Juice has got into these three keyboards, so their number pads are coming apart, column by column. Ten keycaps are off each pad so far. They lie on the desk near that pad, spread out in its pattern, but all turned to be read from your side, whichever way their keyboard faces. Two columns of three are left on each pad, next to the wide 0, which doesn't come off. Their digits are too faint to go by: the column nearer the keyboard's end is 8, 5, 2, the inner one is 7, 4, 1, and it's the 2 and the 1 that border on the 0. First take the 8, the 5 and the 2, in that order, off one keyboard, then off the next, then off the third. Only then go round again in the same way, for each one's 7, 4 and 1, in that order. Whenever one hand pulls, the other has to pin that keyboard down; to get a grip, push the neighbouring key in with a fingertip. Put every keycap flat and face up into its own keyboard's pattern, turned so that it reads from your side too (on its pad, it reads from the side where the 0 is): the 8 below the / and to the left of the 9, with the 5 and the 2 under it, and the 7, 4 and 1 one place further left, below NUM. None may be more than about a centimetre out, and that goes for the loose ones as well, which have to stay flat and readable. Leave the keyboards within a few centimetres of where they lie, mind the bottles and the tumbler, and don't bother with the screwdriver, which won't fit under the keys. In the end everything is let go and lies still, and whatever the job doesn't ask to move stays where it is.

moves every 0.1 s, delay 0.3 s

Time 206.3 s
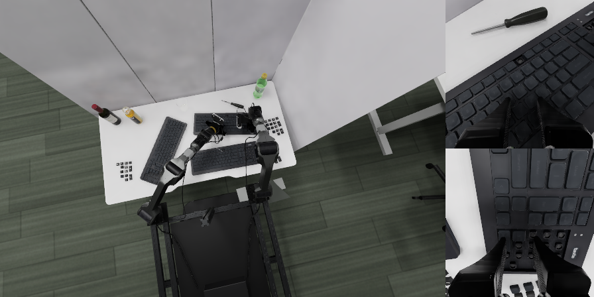C578 R540799345501600495500505600030 L494803355539574555582499442031

L497509497
R501501501 L497509497
R501503501 L497509497
R501505501 L497509497
R501506500 L497509497
R501507499 L497509497
R501508499 L497509497
R501509497 L497509497
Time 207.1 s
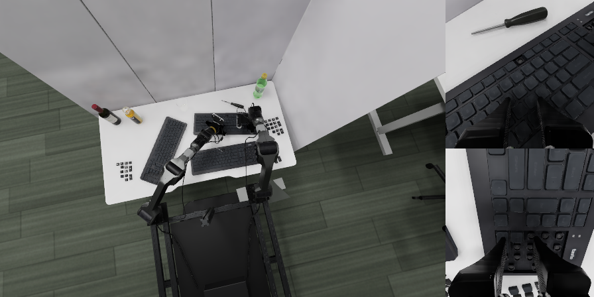C578 R540800346500600496500504600030 L494803355539574555582499442031

R501509495 L497509497
R502508494 L497509497
R502508493 L497509497
R502506494 L497509497
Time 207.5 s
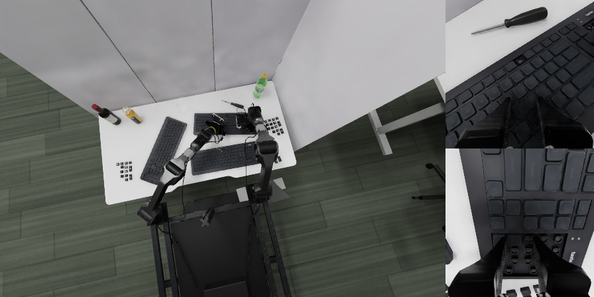C578 R539801346500600497500503600030 L494803355539574555582499442031

R502505494 L497509497
R502504494 L497509497
R502504494 L497509497
R502504494498500500495 L497509497
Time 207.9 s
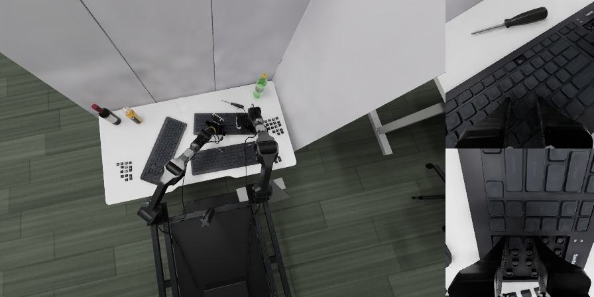C578 R539802346500600497500503600030 L494803355539574555582499442031

R502504495498500500495 L497509497
R502503496499500500493 L497509497
R501503497499500500493 L497509497
R501502498499500500493 L497509497
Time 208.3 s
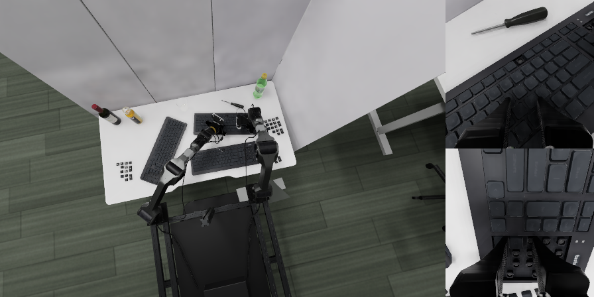C578 R539802346500600497500503600028 L494803355539574555582499442031

R501502499499500500493 L497509497
R500502499499500500493 L497509497
R500502500500500500493 L497509497
R500502500500500500494 L497509497
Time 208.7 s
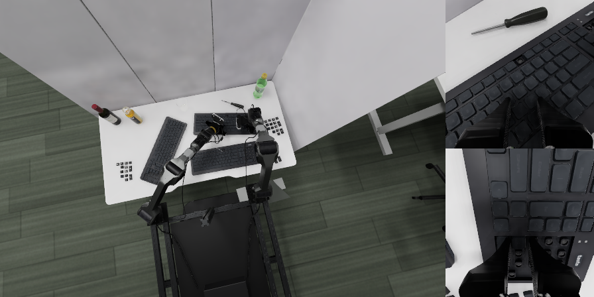C578 R539802345500600496500504600017 L494803355539574555582499442031

R500502500500500500495 L497509497
R500502500500500500495 L497509497
R500494501501500500507 L497509497
R500487501 L497509497
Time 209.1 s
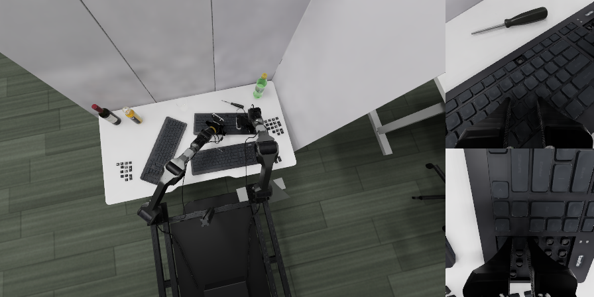C578 R539802345500600496500504600015 L494803355539574555582499442031

R500484501503500500500 L497509497
R500480502504500500500 L497509497
R500481502504500500500 L497509497
R500482502503500500500 L497509497
R501482502 L497509497
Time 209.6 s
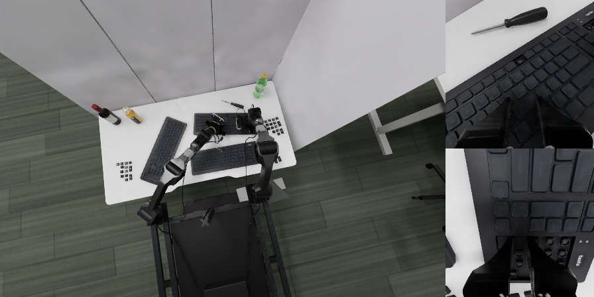C578 R539802345500600497500503600015 L494803355539574555582499442031

R501482502 L497509497
R501482502 L497509497
R501482502 L497509497
R501484502 L497509497
R500491502 L497509497
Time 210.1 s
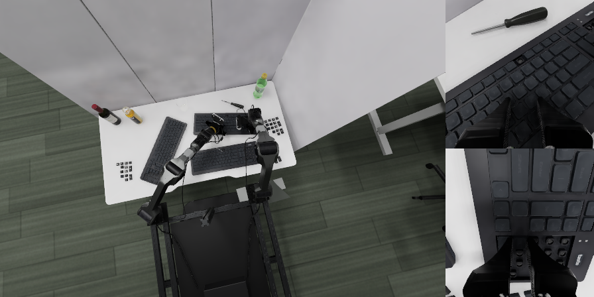C578 R539802345500600498500502600015 L494803355539574555582499442031

R500499503 L497509497
R500502503 L497509497
R500502503 L497509497
R500502501 L497509497
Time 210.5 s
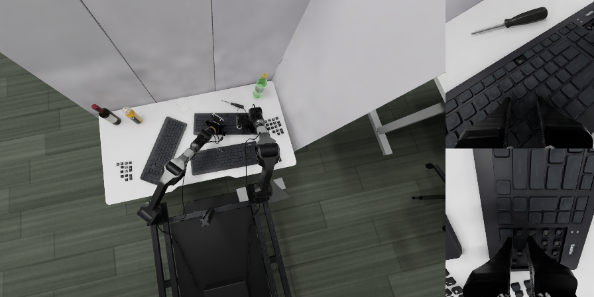C578 R540797345500600499500501600015 L494803355539574555582499442031

R500503500 L497509497
R500503500 L497509497
R500502500 L497509497
L497509497
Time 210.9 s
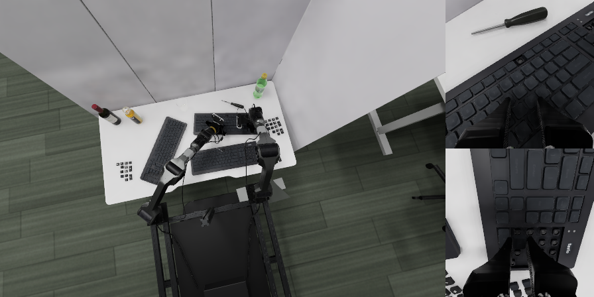C578 R540797345499600500500500600015 L494803355539574555582499442031

L497509497
L497509497
R511497498501498500500 L498500499500500501500
R523494495501495499500 L499491501501500500500
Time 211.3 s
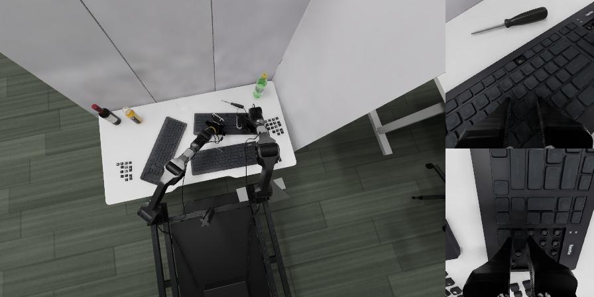C578 R540797345500600499500501600015 L494803355539574555582499442031

R532494491500493499500 L499485500501500499500
R535494490500493499500 L499480500
R536496489500492499500 L499475500502500499500
R536498489500492499500 L499470500503500498500
R536499489500492499500 L500471501503500498500
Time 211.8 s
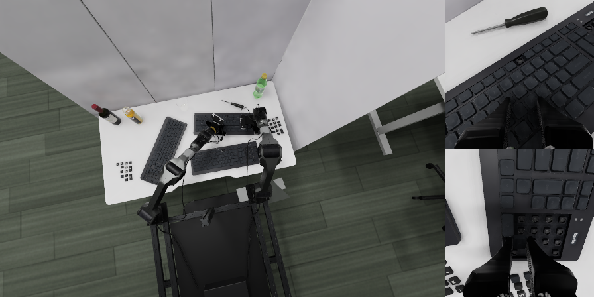C578 R546796343500600499497501600015 L494803355539574555582499442031

R536500490500493499500 L501473502503500498500
R535501490500493499500 L502473504504500498500
R532502490500493499500 L503473504504500497500
R523502492500494499500 L504472505504500497500
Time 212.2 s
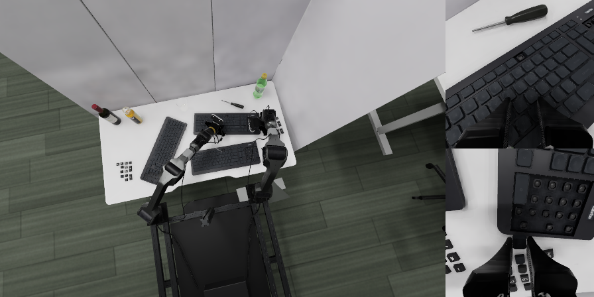C578 R559796340500600498490502599015 L493802354539575554582499443031

R518503493499495499500 L504471505504500497500
R516505494499495499500 L504474505504500497500
R514506495498495499500 L504478505504500497500
R513507495498496499500 L504483505504500497500
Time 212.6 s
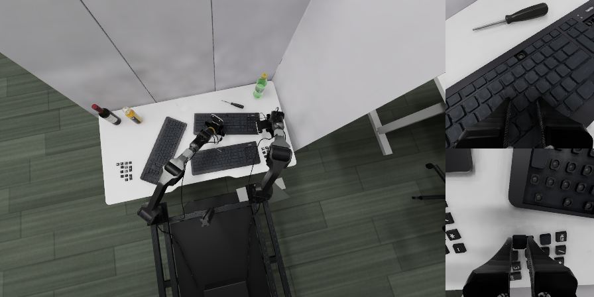C578 R569797338500600498484502599015 L493802354538575554582499443031

R511507495498496500500 L503489504503500498500
R508504497 L503493503
R505505499 L503496502
R502507500 L502497501
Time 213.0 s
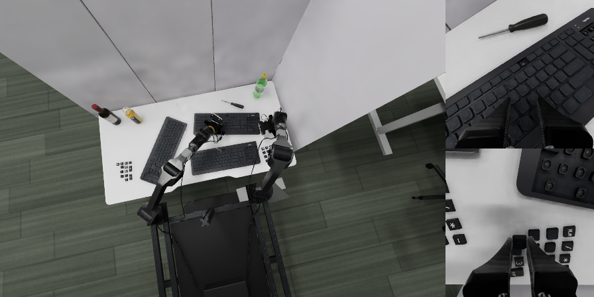C578 R573798337501600496480504598015 L492798355539574555582499443031

R501509500 L501498501
R501509500
R500507498
R500505497
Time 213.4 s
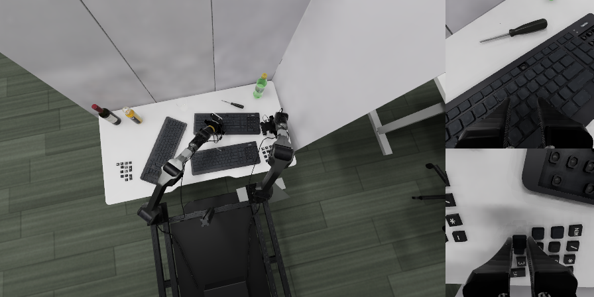C578 R574800336501600496479504598015 L493796355540573556582499443031

R500504497
R500504496
R500503496
R500503496
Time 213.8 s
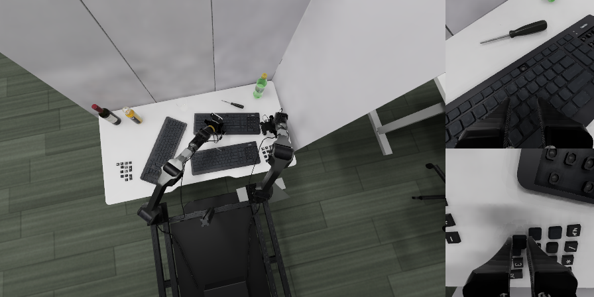C578 R574801337501600497479503598015 L493796355540572556582499443031

R500502497
R500501498
hold
hold
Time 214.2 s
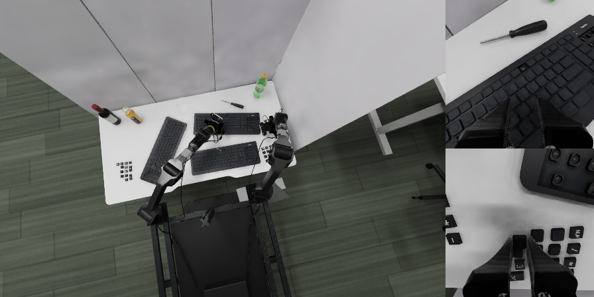C578 R574802336501600496478504598015 L493796355540572556582499443031

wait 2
R500502500
R499503500
R499505500
R500506500
R500506500
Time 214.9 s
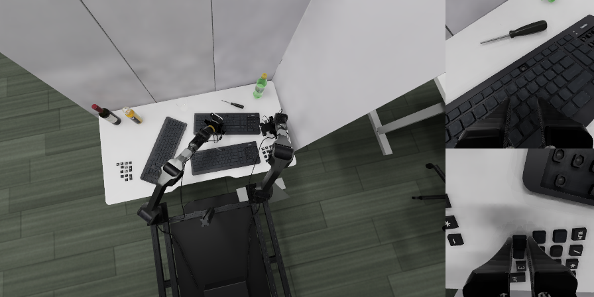C578 R574802336500600496478504597015 L493796355540572556582499443031

R500505500
R500504500
R500503499
R500502499500500500514 L494496495499501501500
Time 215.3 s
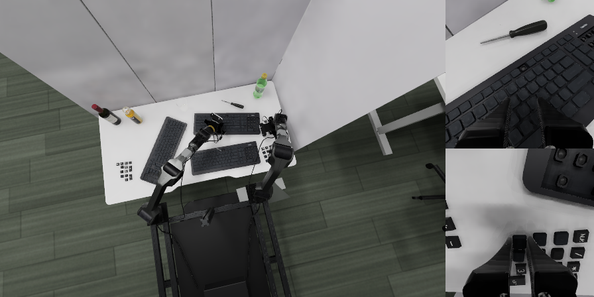C578 R574803336501600496478504597015 L493796355540572556582499443031

L488491490498501503500
R500494500502500499496 L483489487498501504500
R500487500503500499493 L481489486497501504500
R500487501503500499500 L478494485496501505500
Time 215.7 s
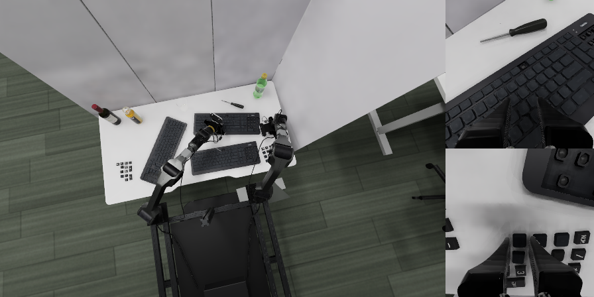C578 R574804336501600497478504597024 L492796354539573556582500443031

R500490502 L477498484496501506500
R500495501 L477501483495500506500
R499497501 L476503482494500506500
R499497501 L475503482494500506500
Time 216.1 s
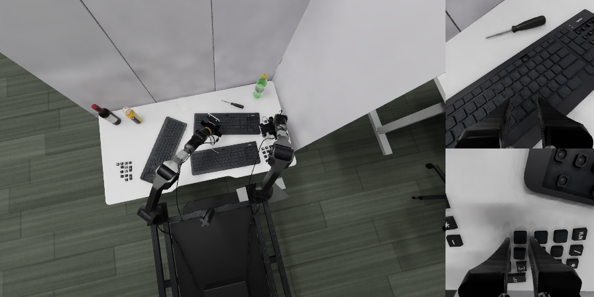C578 R574802336501600498478502597020 L487791350537575554581501442031

R500497501 L475503482495501507500
R489489500503503499500 L475503482495501507500
R478481498505504499500 L476503482495501506500
R468478498506505500511 L475504482495501506500
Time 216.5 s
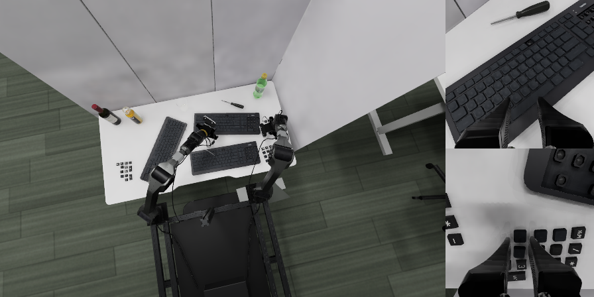C578 R574801336501600499478502597020 L480790344533580550582502443031

R464478500507505500511 L475504482495501506500
R461483499506504501505 L475504481495501506500
R459488499505504501500 L475504481495501506500
R458492499505503502500 L476504481495501506500
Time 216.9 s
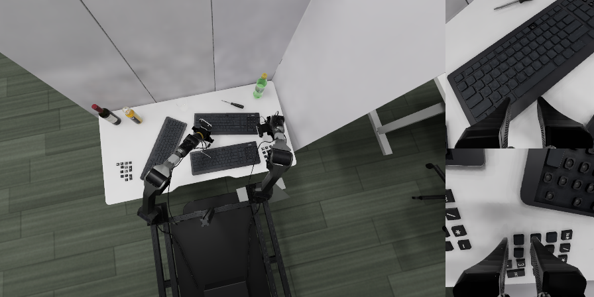C578 R566795335503600504481496598030 L472789338529583547581504442031

R457494499504503502500 L476504482495501506500
R457495499504503502500 L475504481494500506500
R457496499504503502500 L475505481494500506500
R457496498504503503500 L475505481495501505500
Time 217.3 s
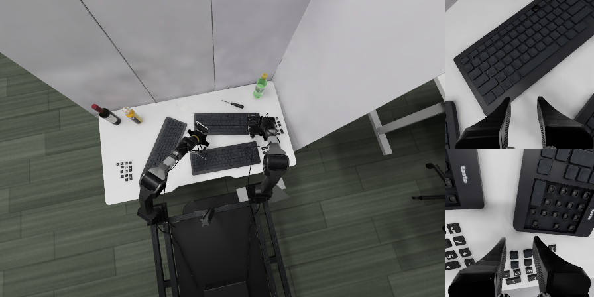C578 R553791334502600509484491598030 L465789332526586543581505441031

R457497499504502503500 L475505481495501505500
R457497499504502504500 L475504481495501505500
R457497499504502504500 L476504481495500505500
R457497498503503504500 L476504480494500505500
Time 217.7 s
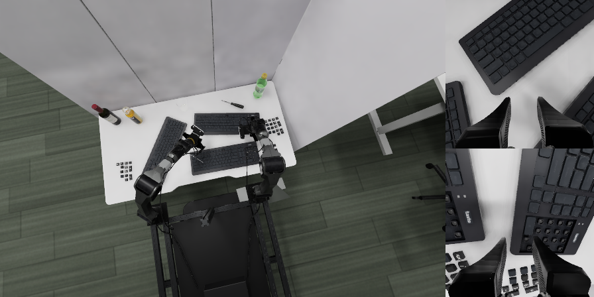C578 R539790333500599513487487598030 L458789326522589540581507441031

R456498498503503504500 L475505480494500505500
R456498499503503505500 L475505480494500505500
R456498500504503505500 L475505480495500505500
R455499501504503506500 L475505480495500504500
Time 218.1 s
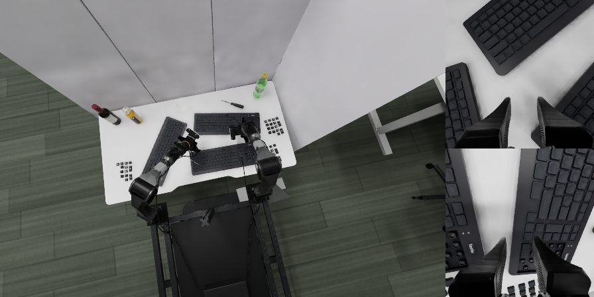C578 R525790332497599516489483598030 L451789321519591537581507442031

R454499502503504506500 L475505479494500504500
R454499502503504506500 L475505480494500504500
R454498502503504506500 L476505479494499504500
R454499502503504507500 L477505479494499504500
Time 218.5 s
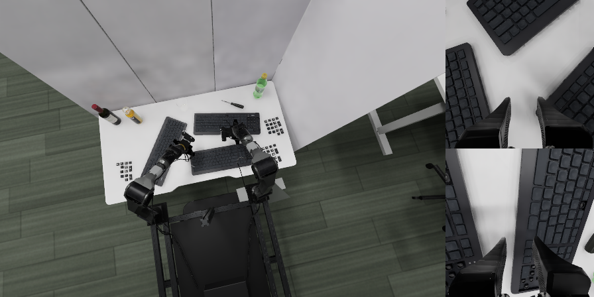C578 R511789331493598520492480598030 L443789316515593534581508442031

R454499502503505507500 L477505479494499504500
R454499502503505508500 L476505479494499504500
R453499501502505508500 L475505478494499504500
R453498501502505508500 L475505478494498503500
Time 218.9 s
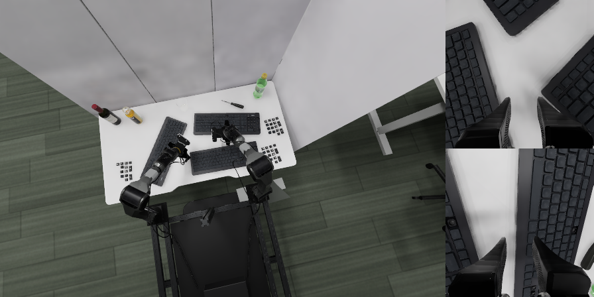C578 R497789330488597523497477597030 L436789310512594531582508443031

R453498501502506509500 L476505478494498503500
R453498501502506509500 L476505479494498503500
R453499501501506509500 L477505478494498503500
R452499500501506510500 L477505478494498503500
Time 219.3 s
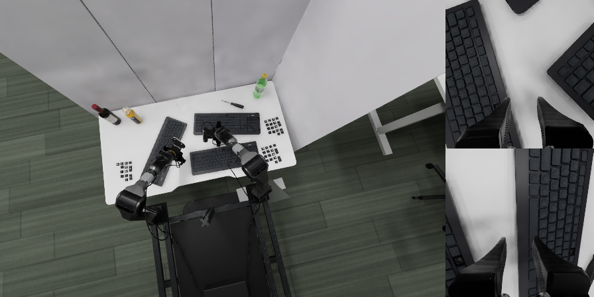C578 R485789330483595525503475597030 L430789305509595529583509445031

R452499500501506510500 L477505478494498503500
R452499500501507511500 L477505478494497503500
R452498500500507511500 L477505477494497502500
R452498499500507511500 L476506477494497502500
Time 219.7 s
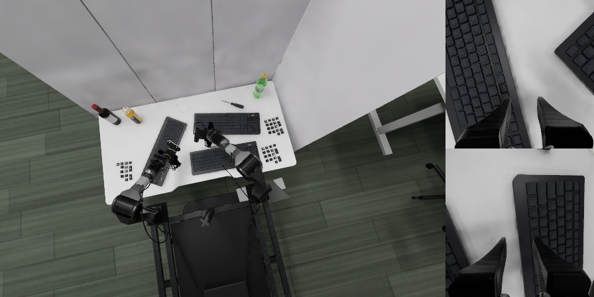C578 R471790329476593527511475596030 L422789300506596526584509447031

R452498499500507512500 L476506477493497502500
R452499498499507512500 L478506477493496502500
R451499499499507512500 L478506477493496502500
R451499499498508512500 L478507477493495501500
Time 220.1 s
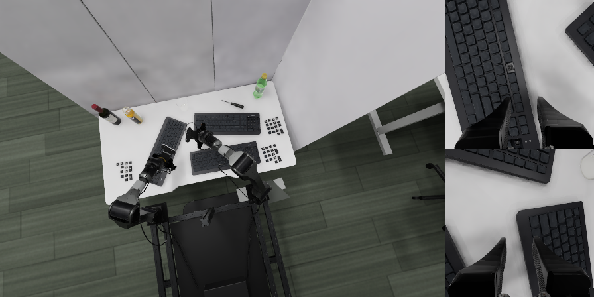C578 R457790329469591529520476595030 L415790294503597524586509450031

R451498498498508512500 L478507477493495501500
R452499497497508512500 L479507477493494501500
R452499497497508513500 L480508477492494501500
R452500497496508513500 L482509479492495501500
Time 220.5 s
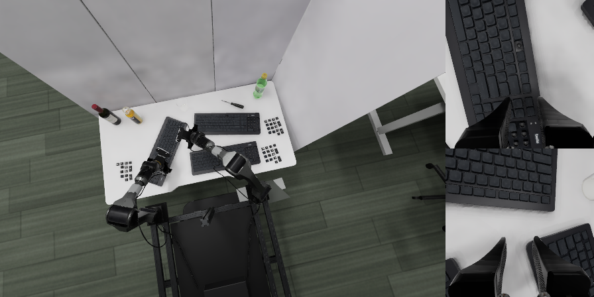C578 R441790328462587531531480593030 L407791288500598520589509456031

R452501497496508513500 L483511480491495500500
R454503496496507512500 L486512482491496500500
R457505496495507512500 L488512483491496500500
R464507496495506510500 L490513484490497500500
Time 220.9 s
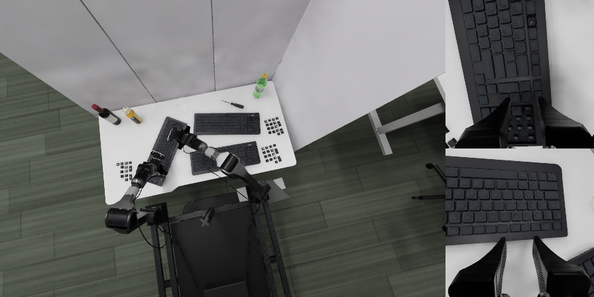C578 R427791328455583533541487590030 L400792283498599515592508461031

R469509497495506509500 L492513484490497499500
R475508497496505507500 L493513485490498499500
R478508497497504506500 L494512485491498499500
R484508497497503504500 L496510487492498499500
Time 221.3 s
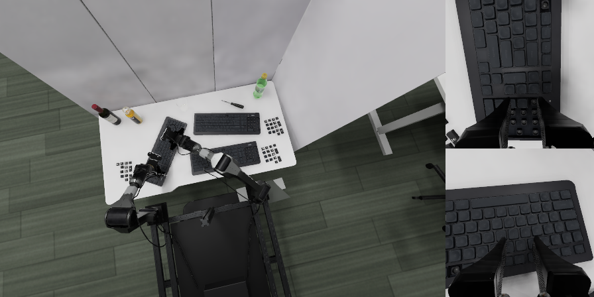C578 R417794328450580532547494588030 L397794281497599512593507465031

R489510497498502503500 L499508489493499499500
R493509497 L500506490494500499500
R494508498499500501500 L501505491495500499500
R494508497 L501505491495500499500
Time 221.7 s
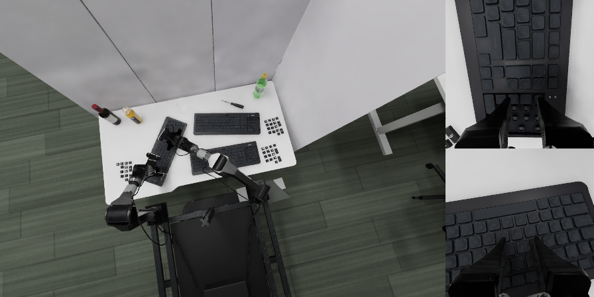C578 R412798328448579532551498586030 L395796279497600508594506467031

R494508497499500501500 L501505491495500499500
R495508497 L501504493496500499500
R496509497499500500500 L500503495497500500500
R496510496 L500501497
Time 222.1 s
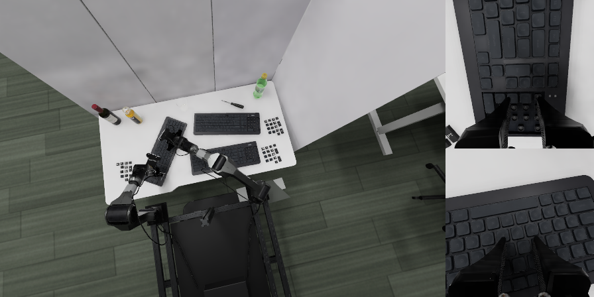C578 R411800328449580532552499586030 L394797278497600506594505467031

R497512496498500500500
R497513495 L500503500
R498514495 L500506500
R498515495498500499500 L500508501
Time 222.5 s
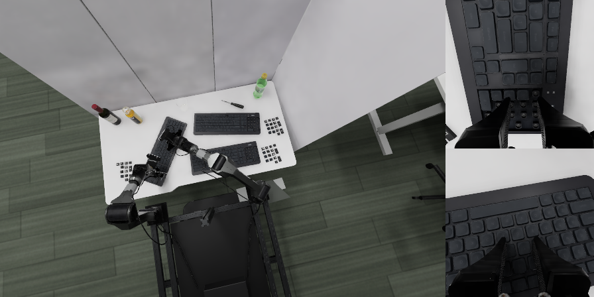C578 R411801328448579532552499586030 L395797277498600503594503467031

R498516495 L500508502
R499515495 L499505504
R499515495 L499502505
R499515495497500498500 L499500505
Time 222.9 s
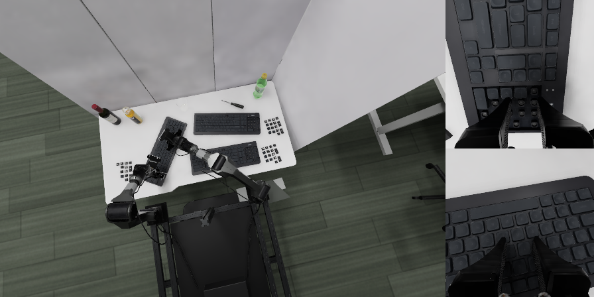C578 R411801328448579532552499586030 L395799275498600500594502467031

R499515495 L499500505
R500514495498500498500 L499500505
R501514494 L500500505
R501513495 L500500504
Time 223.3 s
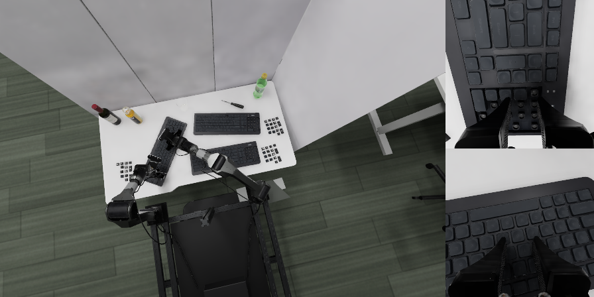C578 R411801328448579532552499586030 L395800275498600500594502466031

R501513495 L500500502
R501513495 L499500501
R501513495
R501513495
